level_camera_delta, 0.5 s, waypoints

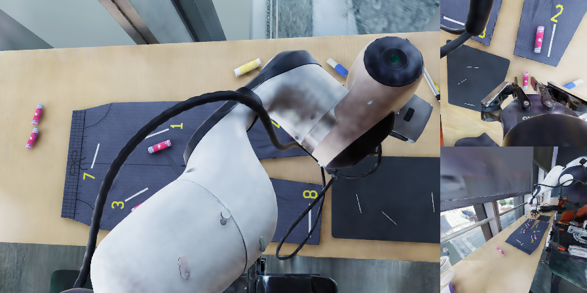R 122 830 178, 0 100 -2, -27 2 96, 37. Camera 850, -17 97 18, 99 17 0

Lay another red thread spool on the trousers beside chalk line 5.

R503506506502500500464
